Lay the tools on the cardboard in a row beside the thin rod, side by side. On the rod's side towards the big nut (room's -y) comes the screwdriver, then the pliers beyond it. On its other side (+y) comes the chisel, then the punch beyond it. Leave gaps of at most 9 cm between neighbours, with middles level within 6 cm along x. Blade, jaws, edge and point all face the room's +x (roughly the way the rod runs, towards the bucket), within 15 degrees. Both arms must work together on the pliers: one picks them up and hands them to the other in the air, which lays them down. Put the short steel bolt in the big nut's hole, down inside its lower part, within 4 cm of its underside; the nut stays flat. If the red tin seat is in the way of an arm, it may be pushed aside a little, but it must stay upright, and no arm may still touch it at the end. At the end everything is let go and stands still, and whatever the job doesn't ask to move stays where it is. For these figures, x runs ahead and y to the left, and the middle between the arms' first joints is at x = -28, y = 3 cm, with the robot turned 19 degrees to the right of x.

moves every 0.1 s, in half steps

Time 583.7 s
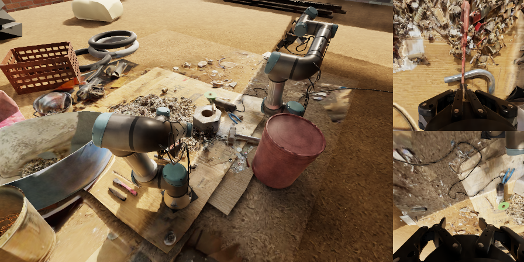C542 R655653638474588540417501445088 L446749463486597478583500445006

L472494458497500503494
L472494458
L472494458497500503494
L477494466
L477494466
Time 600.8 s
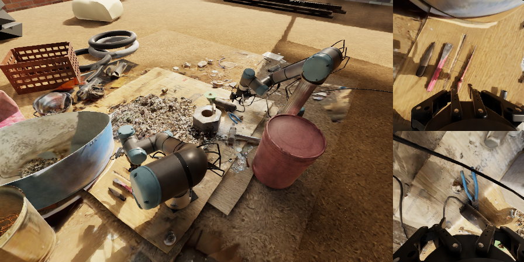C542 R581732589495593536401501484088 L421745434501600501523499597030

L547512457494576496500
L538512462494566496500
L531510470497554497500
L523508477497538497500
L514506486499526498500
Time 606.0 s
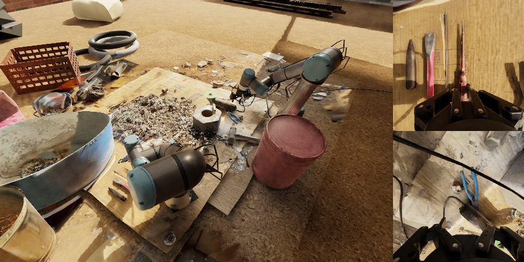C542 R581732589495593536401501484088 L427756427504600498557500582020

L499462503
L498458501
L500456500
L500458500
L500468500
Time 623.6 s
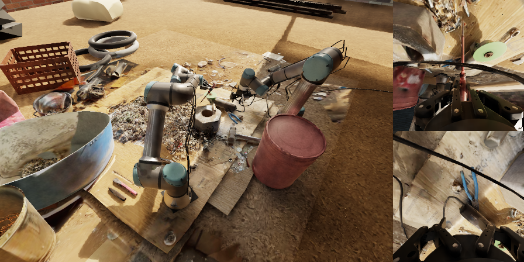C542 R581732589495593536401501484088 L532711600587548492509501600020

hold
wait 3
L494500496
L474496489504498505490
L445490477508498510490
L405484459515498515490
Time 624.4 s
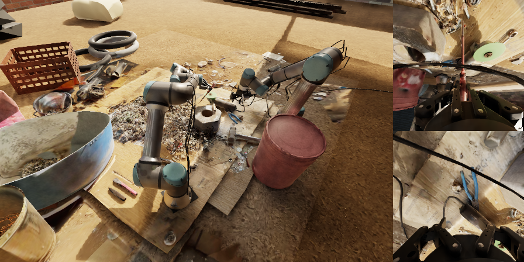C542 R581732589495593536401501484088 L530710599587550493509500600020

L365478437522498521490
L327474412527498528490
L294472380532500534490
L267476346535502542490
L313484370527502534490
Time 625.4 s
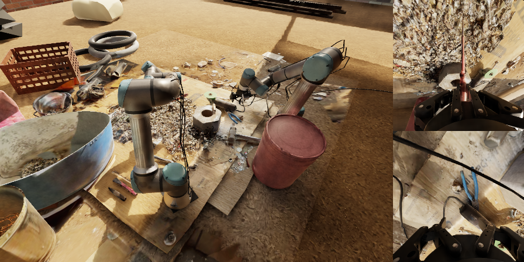C542 R581732589495593536401501484088 L476704560565576509515476596020

L344524298516510539490
L329538251517512545490
L360536290512510538490
L350552244511514543490
L393544306507510532490
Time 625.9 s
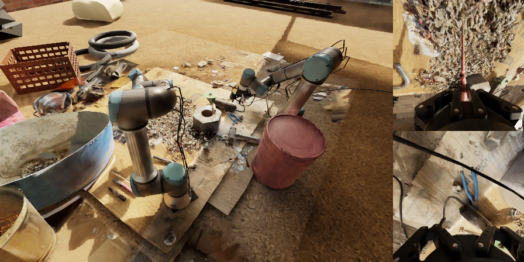C542 R581732589495593536401501484088 L453709528548587512526473593020

L384560263505514539490
L416548319503512529490
L404568271502516536490
L404586233499518539490
L423574279499514533490
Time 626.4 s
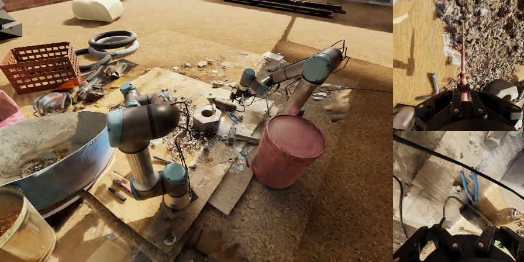C542 R581732589495593536401501484088 L438717495533594511537477590020

L425592252496518536490
L450570317496512526490
L450586293493516529490
L454598276491516530490
L457610262488518533490
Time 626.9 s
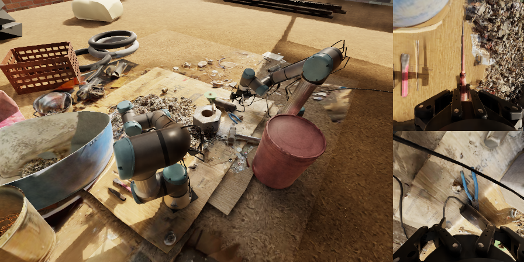C542 R581732589495593536401501484088 L429729463518598506547486587020

L469588311491514525490
L475588322490514524490
L483582345489514520490
L488574362490512517490
L491560391490510513490
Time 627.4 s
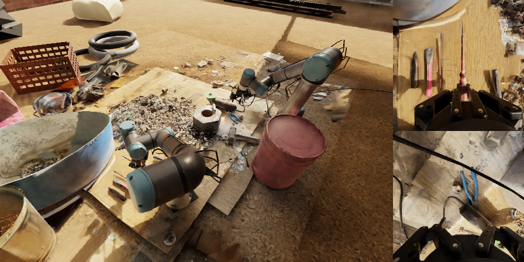C542 R581732589495593536401501484088 L426742436506600501555496584020

L495542426493506509490
L497526456495504504490
L499514477
L499508487
L500504494
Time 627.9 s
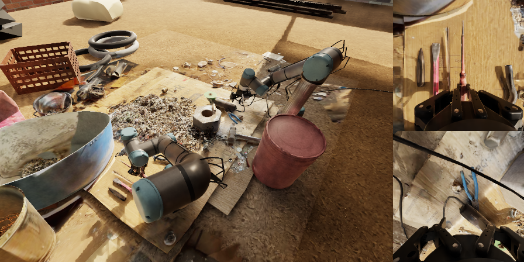C542 R581732589495593536401501484088 L425746429503600498557500582020

L500504496
L501504497
hold
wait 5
L500510500
L500522500
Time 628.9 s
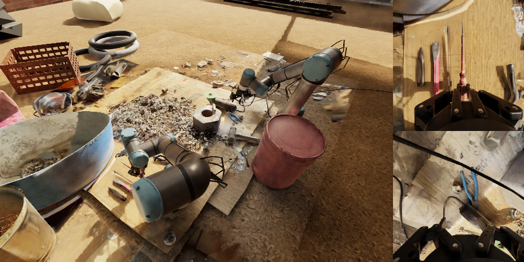C542 R581732589495593536401501484088 L425747429503600498557500582020

L500534500
L500542500499500498490
L500544500
L500540500
L500536500
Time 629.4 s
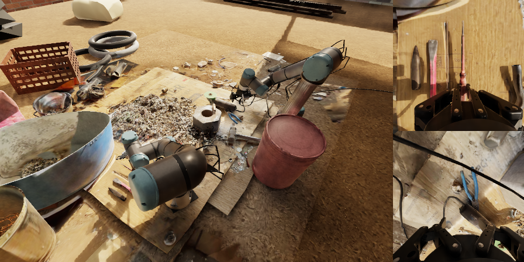C542 R581732589495593536401501484088 L425752429503600498557500582020

L500530500
L500524500
L499518498
L499512498499500498514
L501506497499500498510
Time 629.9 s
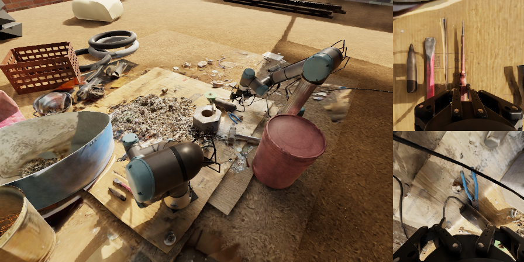C542 R581732589495593536401501484088 L425756429504600497557500582020

L502504499499500498510
L500502500499500498510
L500488500
L500476500
L498464501
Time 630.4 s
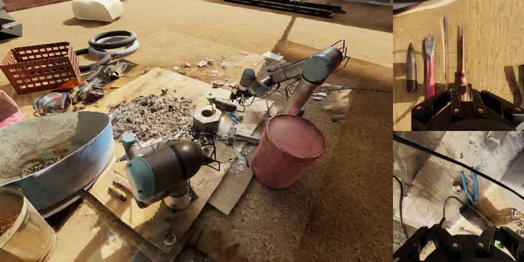C542 R581732589495593536401501484088 L425755429505600497557500582030

L498462501
L498458501501494502487
L500456500501486502487
L500458500501484502487
L500468500501486502490
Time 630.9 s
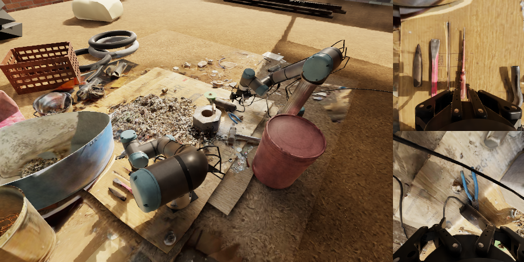C542 R581732589495593536401501484088 L425750429505600497553500585017

L501478502500490500500
L499488503
L499492503
L499496503
hold
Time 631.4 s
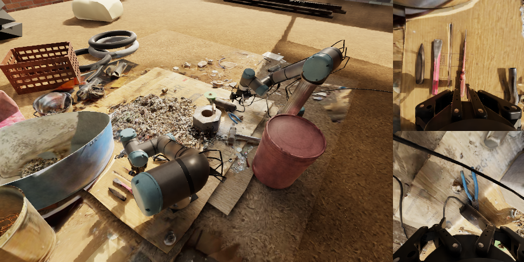C542 R581732589495593536401501484088 L425748429505600497550500586017

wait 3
L500496504
L493486520501498502500
L487472547501494502500
L479454580499488503500
L471436618499484503500
L468420656499478503500
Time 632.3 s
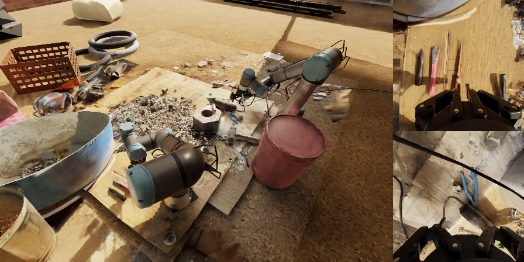C542 R581732589495593536401501484088 L423742438504600497546500589017

L470410697499472503500
L474404734499468503500
L482426692499474503500
L493428717499472503500
L507432746499468503500
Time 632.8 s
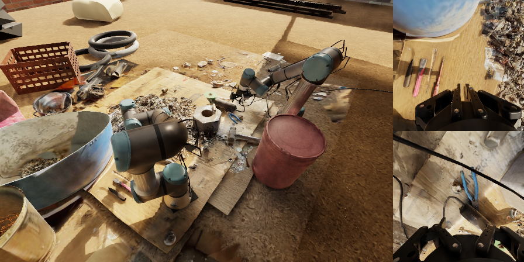C542 R581732589495593536401501484088 L419730468503600497533501594017

L510448702499474503500
L526450738499470503500
L546456771499466503500
L543468723501472502500
L567476758502468504500
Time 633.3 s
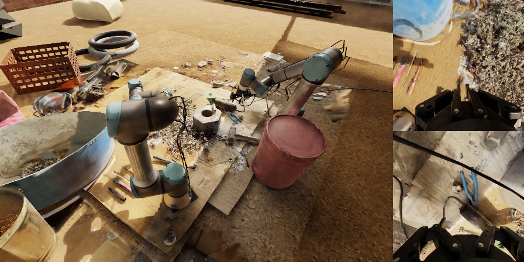C542 R581732589495593536401501484088 L423722504503600497517502598017

L596488781502464504500
L582494728501470502500
L613506754501466502500
L589510686501476502500
L622522714501472502500
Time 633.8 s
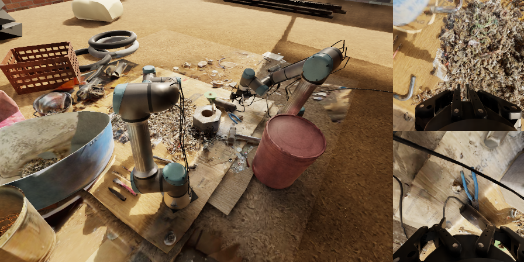C542 R581732589495593536401501484088 L436721540502600498501502600017

L654538735501468502500
L632534692501472502500
L664550707501468502500
L688564707501466502500
L655554663501474502500
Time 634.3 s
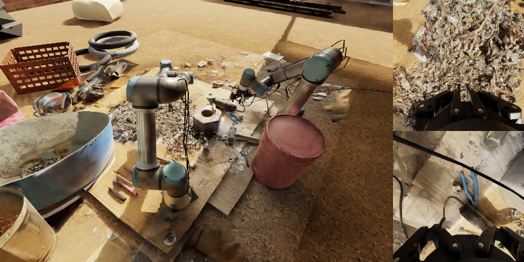C542 R581732589495593536401501484088 L457727571501600499485501599017

L677568665501472502500
L691578656501470502500
L654564620501478502500
L670572616501476502500
L671576604501476502500
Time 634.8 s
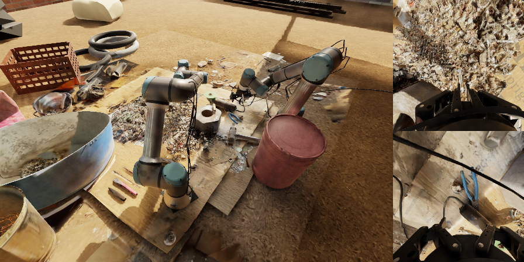C542 R581732589495593536401501484088 L483737593500600499471501596017

L675580596500476500500
L667580584500478500500
L644570565500480500500
L610554545500486500500
L572536526500492500500
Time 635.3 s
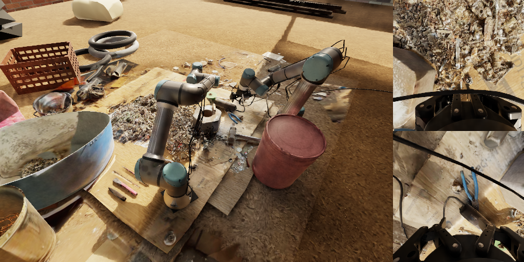C542 R581732589495593536401501484088 L505747604500600500461500592017

L543522515
L523512508
L512508504
L507504501
L504504500
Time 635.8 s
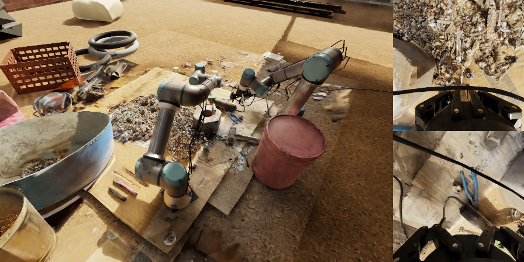C542 R581732589495593536401501484088 L509749606500600500460500591017

hold
hold
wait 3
L497506499
L497514499
L497520499
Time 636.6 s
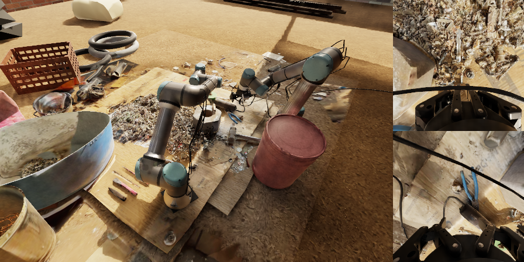C542 R581732589495593536401501484088 L509750606500600500460500592017

L497520499
L497520499
L497520499
L497520499
L497520499
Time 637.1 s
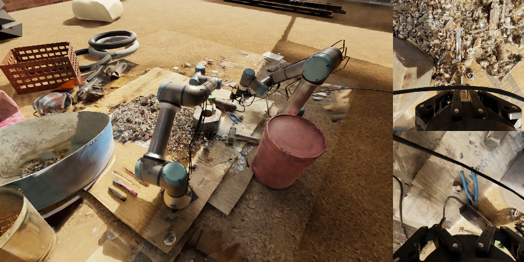C542 R581732589495593536401501484088 L509753606500600500460500592017

L497520499
L497518499
L497518499
L497516499
L497512499
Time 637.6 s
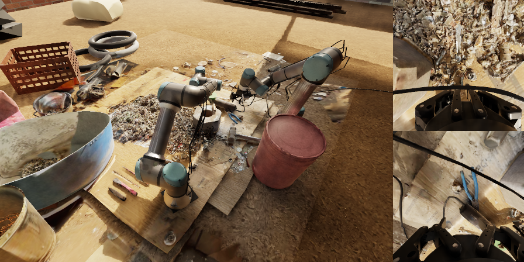C542 R581732589495593536401501484088 L509755606500600500460500592017

L497512499
L497510497
L497510497
L497510499
L497510499
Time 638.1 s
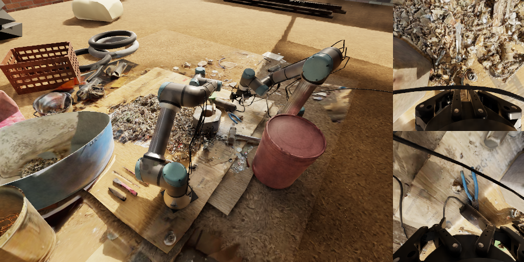C542 R581732589495593536401501484088 L509756606500600500460500592017

L497510499
L497510499
L497510499
L497510499
L497510499
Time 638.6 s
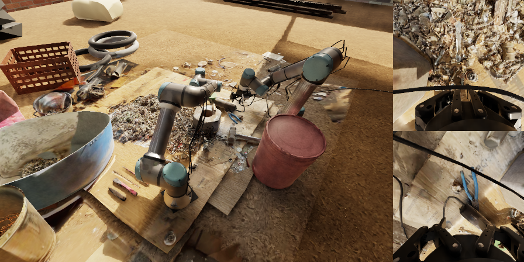C542 R581732589495593536401501484088 L509758606500600500460500592017

L497510499
L497510499
L497508499
L497506499
L497504499
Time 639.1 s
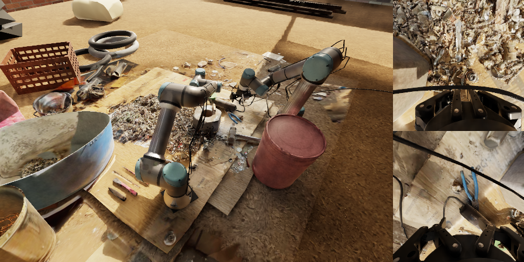C542 R581732589495593536401501484088 L509759606500600500460500592017

L497502499
hold
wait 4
L499500498500498500483
L499500498500500500483
L499500498500500500483
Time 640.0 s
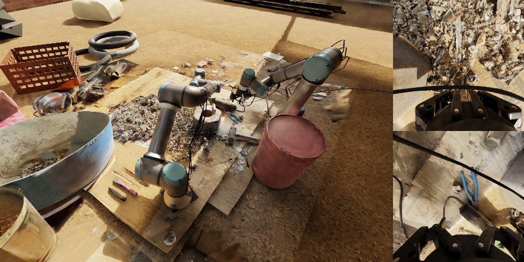C542 R581732589495593536401501484088 L509759606500600500460500591012

hold
L506498500500500500492
L512496504500500500492
L523494508500500500492
L533490512
L531492511
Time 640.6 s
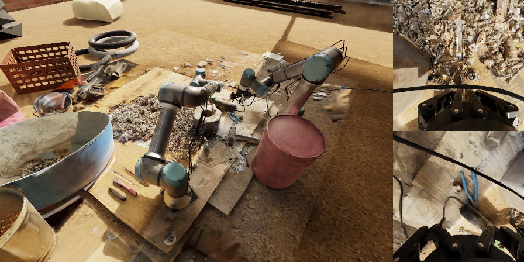C542 R581732589495593536401501484088 L510759606500600499459501591008

L524482510
L516472506
L510462504
L507454501
L505448502
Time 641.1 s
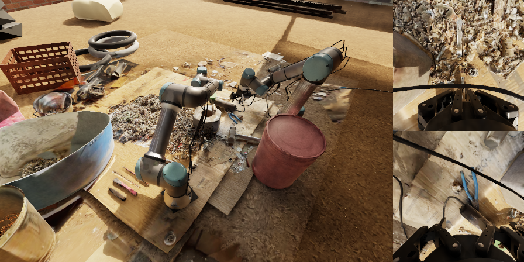C542 R581732589495593536401501484088 L512756607500600499459501591008

L505444502
L505444502
L505444502
L503442503
L503450503
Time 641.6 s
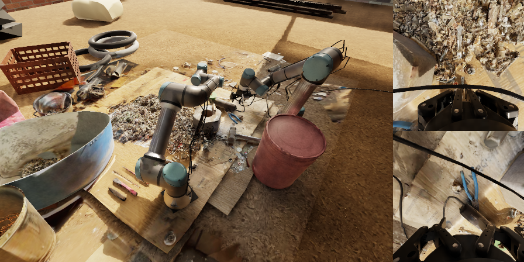C542 R581732589495593536401501484088 L512748607500600499459501591008

L503448503
L503448503
L503446503
L503452503
L503462503
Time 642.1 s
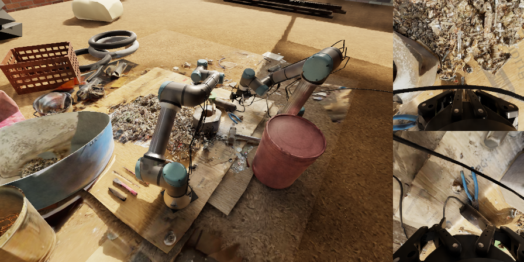C542 R581732589495593536401501484088 L512742607500600499459501591008

L503474501
L503482501
L503486501
L503490501
L503490503
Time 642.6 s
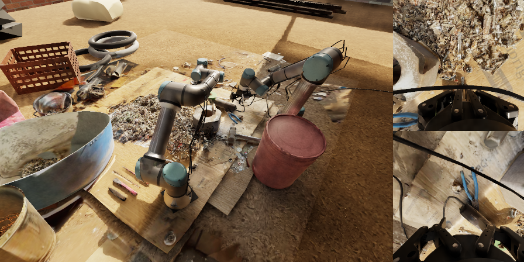C542 R581732589495593536401501484088 L512740607500600499459501591008

L503492503
L503494501
L503496501
hold
hold
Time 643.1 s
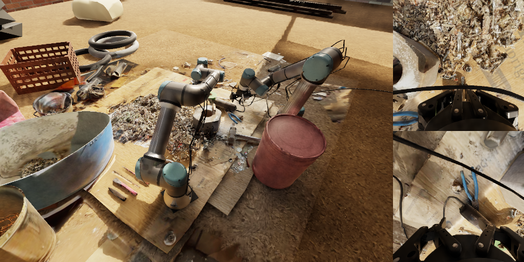C542 R581732589495593536401501484088 L513739607500600500460500591008

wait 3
L503498492
L511490474500508500492
L525476446500516500492
L538462410500526500492
L547450374500536500492
L551444342500542500492
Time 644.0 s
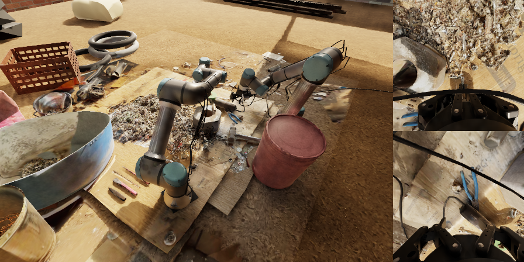C542 R581732589495593536401501484088 L517735598500600500468500595008

L547444316500548500492
L540450299500550500492
L529458295500550500492
L518470304500546500492
L509480329500540500492
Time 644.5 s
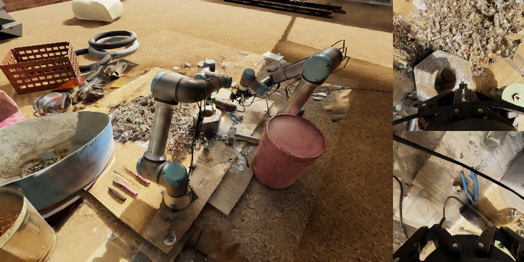C542 R581732589495593536401501484088 L523727570500600500493500600008

L504488368500530500492
L501494413500520500492
L498498449500512500492
L499500472500506500492
L499502487
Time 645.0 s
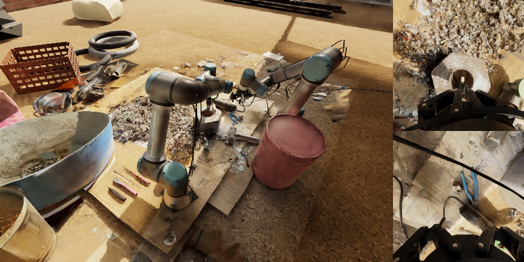C542 R581732589495593536401501484088 L523726557500600500503500600008

L500502494
hold
hold
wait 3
L498512501
L494522502
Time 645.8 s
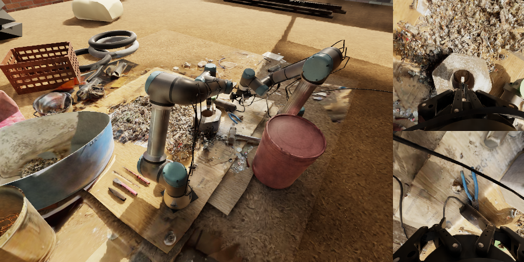C542 R581732589495593536401501484088 L523726556500600500504500600008

L492534501
L492538501
L490544502
L492546501
L492550501
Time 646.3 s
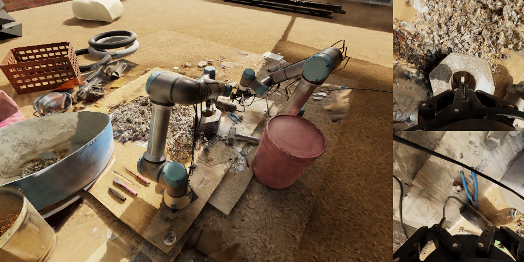C542 R581732589495593536401501484088 L522731556500600500504500600008

L494544500
L494544500
L496546500
L496548500
L498552501
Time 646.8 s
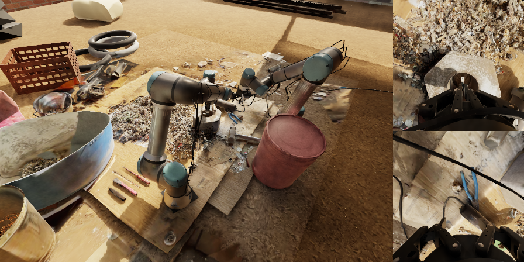C542 R581732589495593536401501484088 L522738556500600500504500600008

L498542501
L498538501
L498534501
L497528499
L497526499
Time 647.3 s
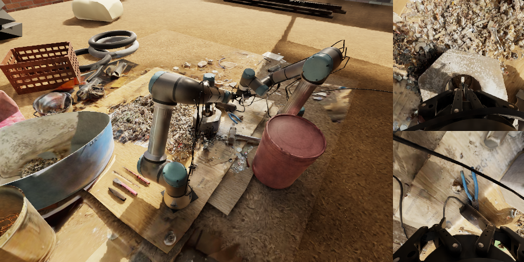C542 R581732589495593536401501484088 L522743556500600500504500600008

L497518499500500500514
L498512501500500500505
L498508501500500500505
L498506501498500501505
L498506501498500501495
